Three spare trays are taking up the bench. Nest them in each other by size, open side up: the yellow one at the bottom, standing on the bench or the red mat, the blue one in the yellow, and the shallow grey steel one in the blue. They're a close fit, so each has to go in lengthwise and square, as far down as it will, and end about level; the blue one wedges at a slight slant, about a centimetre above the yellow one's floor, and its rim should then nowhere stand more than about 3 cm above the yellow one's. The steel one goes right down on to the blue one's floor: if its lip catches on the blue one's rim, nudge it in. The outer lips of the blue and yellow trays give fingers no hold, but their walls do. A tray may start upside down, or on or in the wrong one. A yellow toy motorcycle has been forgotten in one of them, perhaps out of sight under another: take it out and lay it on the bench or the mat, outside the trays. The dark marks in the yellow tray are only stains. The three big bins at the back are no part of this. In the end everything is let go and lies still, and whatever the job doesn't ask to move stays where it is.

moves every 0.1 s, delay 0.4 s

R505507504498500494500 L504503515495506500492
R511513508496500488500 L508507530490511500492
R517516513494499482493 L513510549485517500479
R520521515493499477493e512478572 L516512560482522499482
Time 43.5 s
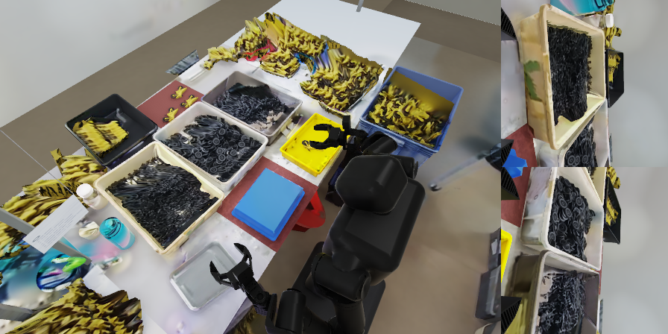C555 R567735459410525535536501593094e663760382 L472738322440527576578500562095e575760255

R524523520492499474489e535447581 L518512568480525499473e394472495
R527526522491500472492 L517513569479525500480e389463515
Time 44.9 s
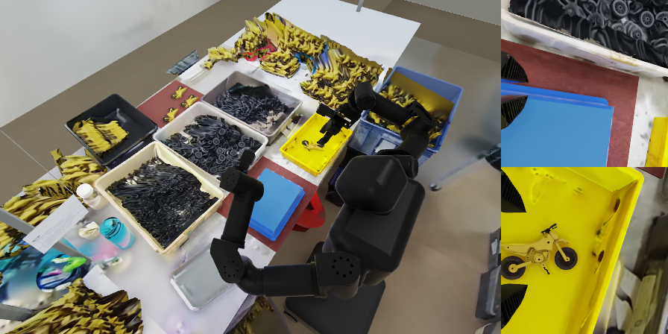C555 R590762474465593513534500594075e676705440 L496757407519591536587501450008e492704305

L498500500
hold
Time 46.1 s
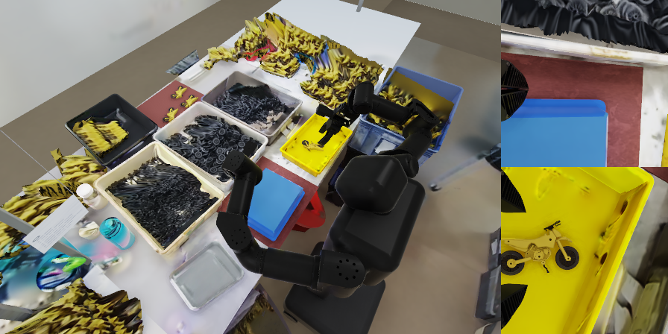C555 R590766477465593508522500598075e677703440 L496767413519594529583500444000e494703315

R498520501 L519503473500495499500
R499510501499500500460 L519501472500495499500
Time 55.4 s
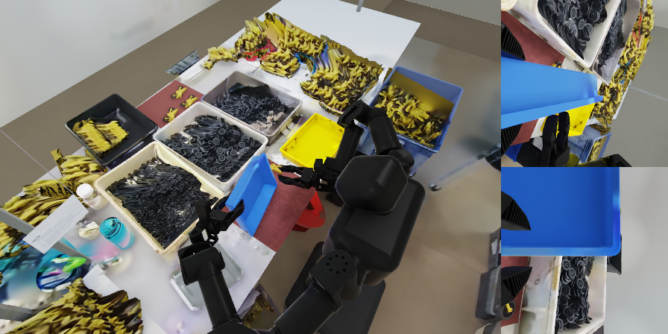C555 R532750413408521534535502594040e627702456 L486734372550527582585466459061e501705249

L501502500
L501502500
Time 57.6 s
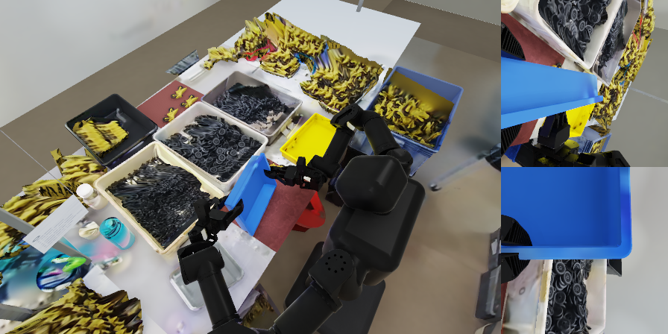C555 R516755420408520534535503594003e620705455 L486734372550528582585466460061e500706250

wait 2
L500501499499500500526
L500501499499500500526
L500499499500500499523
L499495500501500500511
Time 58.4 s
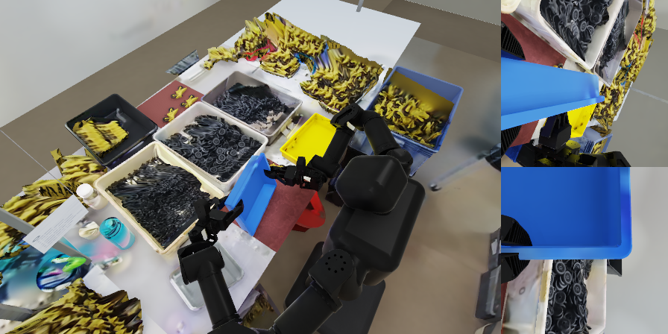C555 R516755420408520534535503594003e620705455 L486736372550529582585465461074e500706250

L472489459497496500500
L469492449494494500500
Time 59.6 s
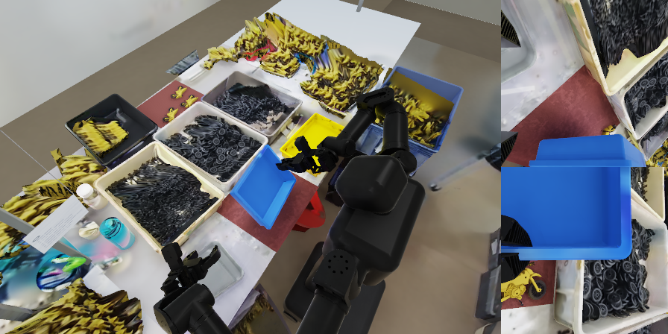C555 R534750426430565529546510588003e644688455 L459743321523564573589456512082e513693232

R552498555489506484497 L469523457484485498475
R551501555490505486497 L473521461486487499483
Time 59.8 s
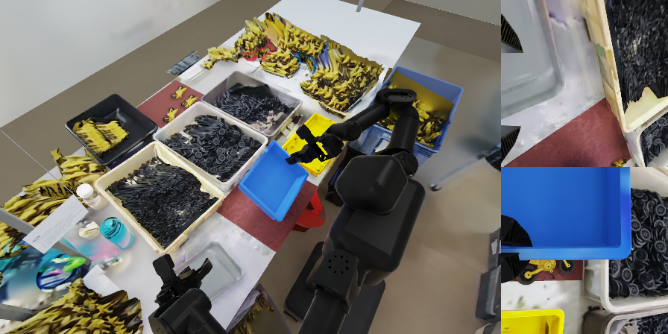C555 R550748434448583520552512585003e659688451 L450749306512577562585459534069e513692232

R549503555493504489497 L481515473490491499484
R548505556494504492497 L487511481493493499490e492512510
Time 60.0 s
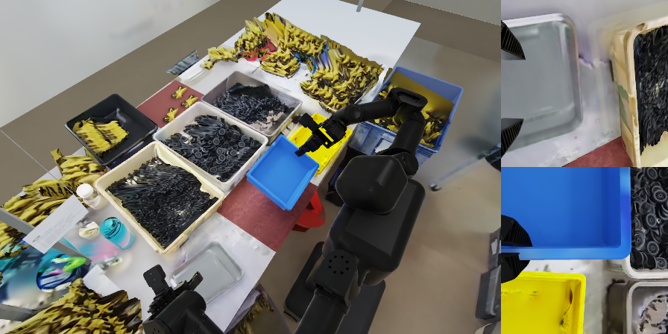C555 R561747444461591513556512582003e665690449 L443755295507586551580465549054e511694235

R546508556496503495497 L494505491497497499494e496509506
R544510557497502497497 L500503499
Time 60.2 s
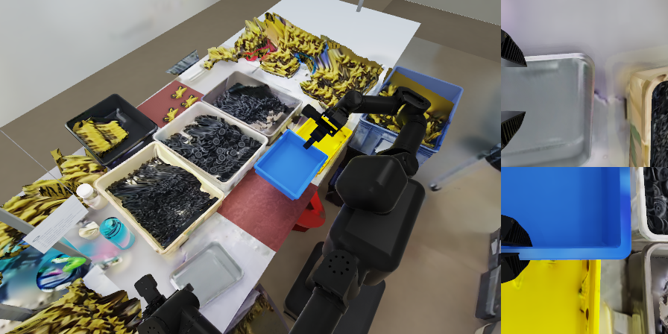C555 R572748455472596508560511579003e666691448 L437760286502591542575471560041e508695237

R544509556498502498497
R540510555502507499497
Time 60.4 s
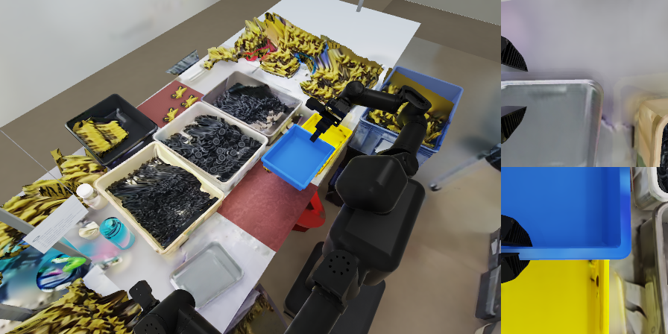C555 R582749466478597505562510578003e667691447 L434762281500593536572474565034e507697239

R522504532503505501497
R507499507
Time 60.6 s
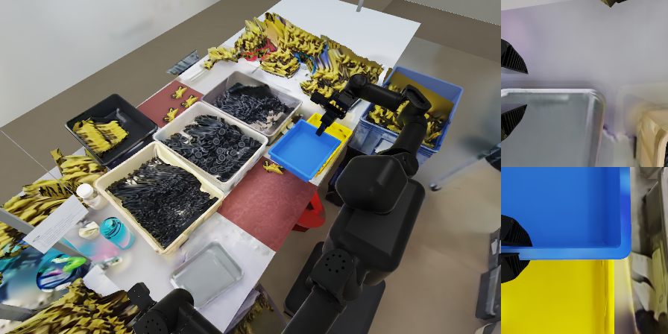C555 R591751478480598503562510578003e666691448 L434763281502593536571473565032e506698240

R501498497498497501497
R503500498497497500497e499488500
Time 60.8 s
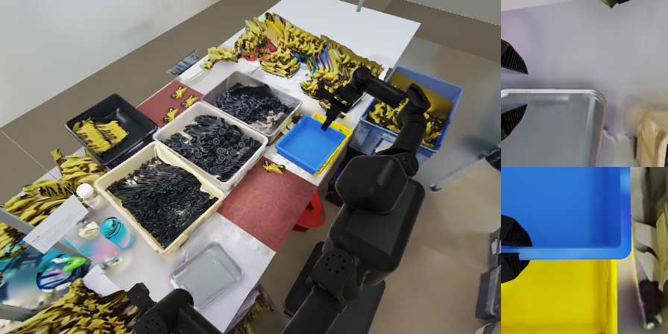C555 R600754490482598505566508575003e666691448 L434763281502593536571473565032e506698240

R503499499497498499497e497486501
R502499500495497497497e495485502
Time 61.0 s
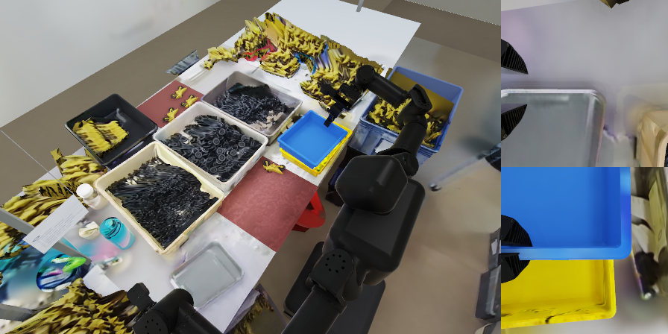C555 R601753492480598507567508574003e667691447 L434762281502593536571473565032e506698240

R514503515495497496497e491476503
R526507531495498496497e486454501
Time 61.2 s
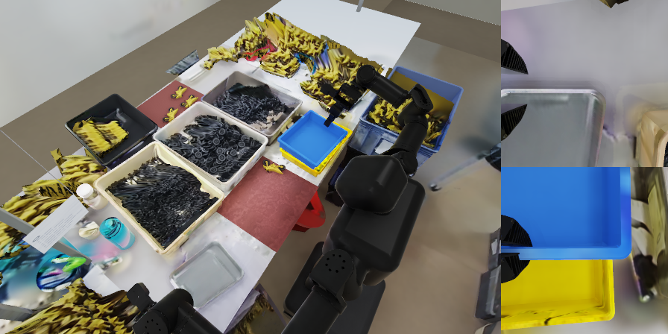C555 R601754492479598506566509575003e668690447 L434762281502593537571473565032e506698240

R529506536496498496497e485450501
R527504539497497496497e480449502
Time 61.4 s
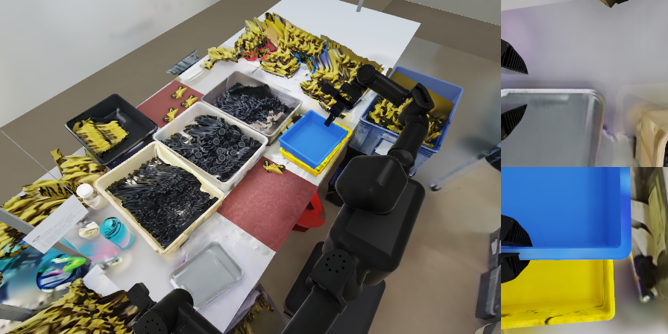C555 R602753492479598506565509575003e668688447 L434762281502593537571473565032e506698240

R516501528497496497497e480454502
R510500520498496496497e481462502
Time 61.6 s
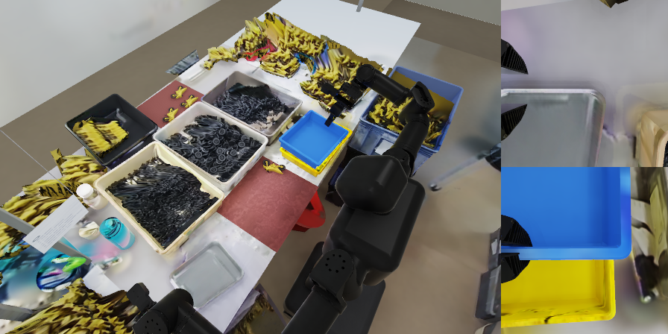C555 R604755493479598504566511574003e668686447 L434762281502593537571473565032e506698240

R501501508499496497497e484478503
R500504500
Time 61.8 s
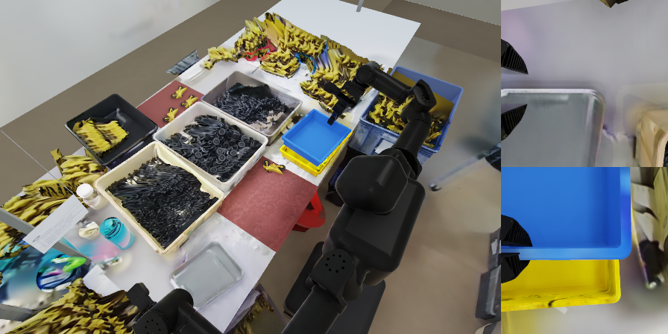C555 R608756498480598503566511574003e667682446 L434762281502593537571473565032e506698240

R502503498
hold
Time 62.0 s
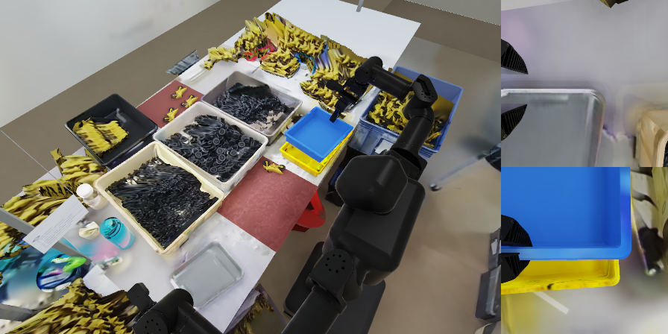C555 R611755502481598502566511574003e666678446 L434762281502593537571473565032e506698240

hold
hold
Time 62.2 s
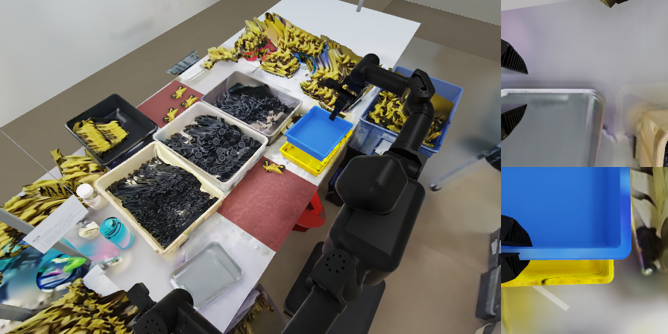C555 R611755503483598502564510576003e663673447 L434762281502593537571473565032e506698240

hold
hold
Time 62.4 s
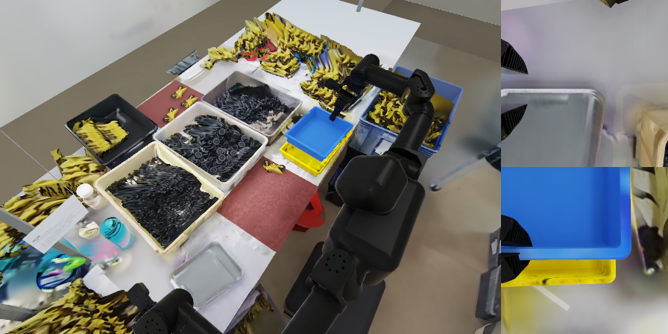C555 R611755503483598502564510576003e663674447 L434762281502593537571473565032e506698240

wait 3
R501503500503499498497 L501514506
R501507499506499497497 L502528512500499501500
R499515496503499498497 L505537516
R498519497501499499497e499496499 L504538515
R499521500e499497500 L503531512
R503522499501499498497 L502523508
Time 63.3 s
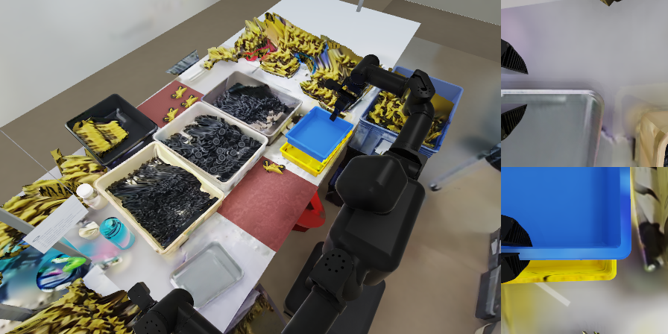C555 R612757504485599506564505576003e664675447 L434768284500593537571474566032e506700240

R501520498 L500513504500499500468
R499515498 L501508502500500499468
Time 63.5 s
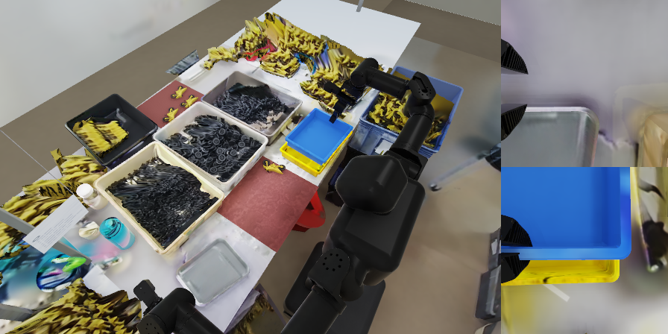C555 R611759503485599506564504577003e665676447 L434773286500593537571474566032e506701241

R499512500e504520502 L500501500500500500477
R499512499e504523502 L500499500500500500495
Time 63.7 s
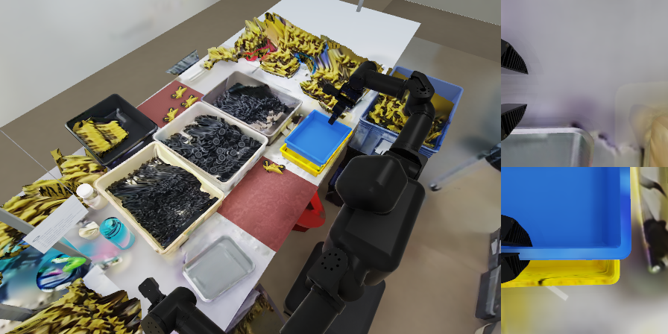C555 R612765503487599507564503577003e665676447 L434780289500593536571474566032e505704242

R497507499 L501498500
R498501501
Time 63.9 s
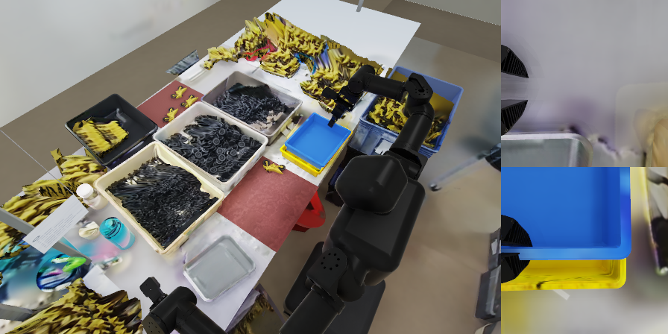C555 R612768503487599507564503577003e665678447 L435782289501593537570474566005e505705243

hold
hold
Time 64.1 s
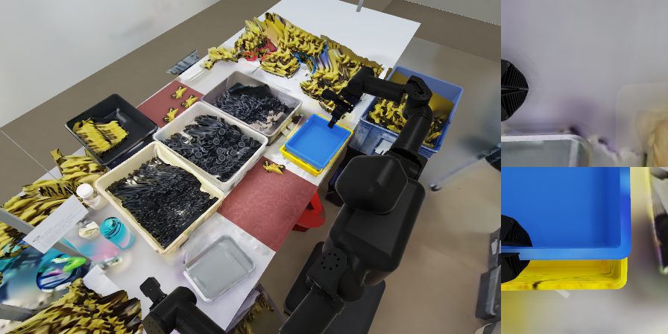C555 R612770502487599507563503577003e666681447 L435782290501593537570473566000e505705243

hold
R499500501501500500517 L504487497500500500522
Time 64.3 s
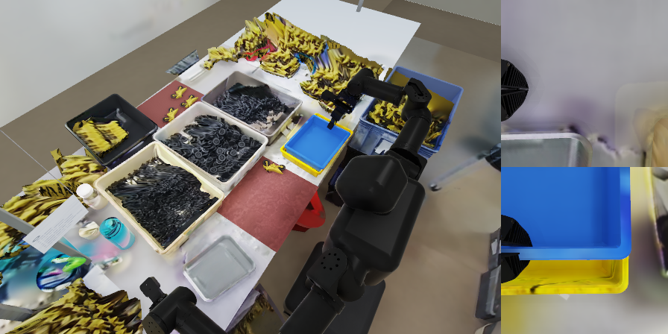C555 R611771503487599507563503577003e666683447 L435781290501593537570473566000e505705243

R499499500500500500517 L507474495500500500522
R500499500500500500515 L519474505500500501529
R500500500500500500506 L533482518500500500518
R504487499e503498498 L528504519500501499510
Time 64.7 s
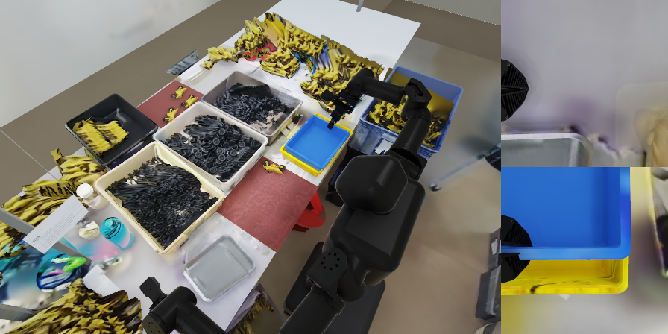C555 R611771503487599508564503577005e666683447 L436780289501593536570473566003e505703242

R505473497e504490496 L514520516
R495461489500500502500 L507524511
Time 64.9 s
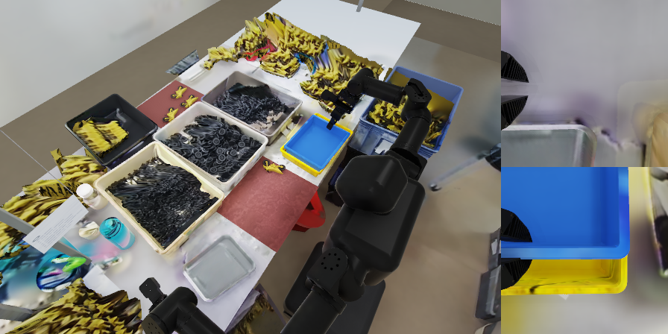C555 R611770503487599508563503577016e666683447 L437775289500593537570474566018e506702240

R489458479499499504500 L503519509
R478466468498498507506e508465486 L501512504500500500469
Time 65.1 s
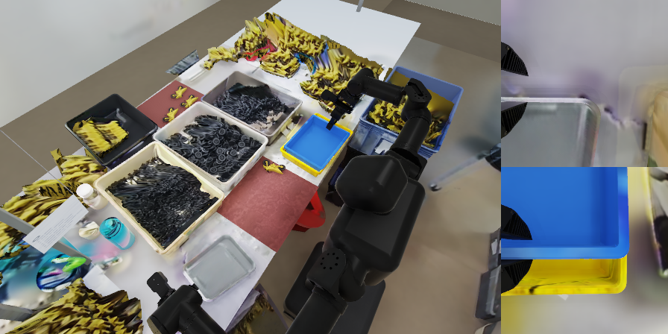C555 R612769502487599507564503577019e666682447 L445773294500593537570473566030e508700238

R470476459497498508506e508466484 L501508503500500500469
R470483454497498507508 L500502501500500500478
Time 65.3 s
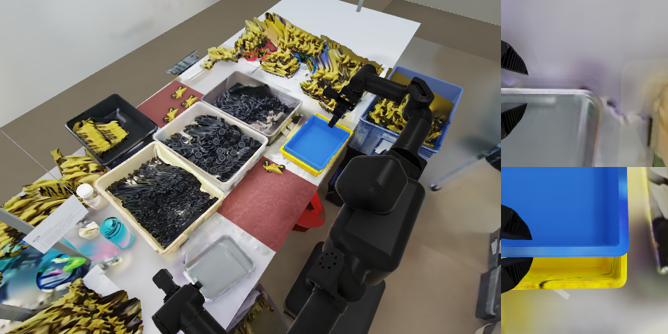C555 R611761500486599507564504577019e667679446 L446778296501593537570473566031e508701238

R469483455497498507505 L500500500500500500495
R473484462497498506506 L499500499499500500495
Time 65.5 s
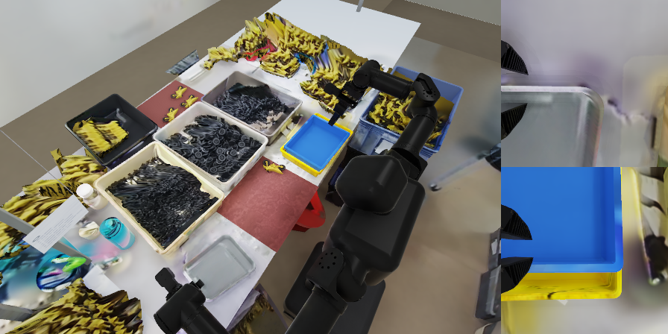C555 R608755496482598506563507577020e669675444 L446780297501593537570473566027e508702238

R477487468498498505500 L499500499499500500495
R484490478499499504500
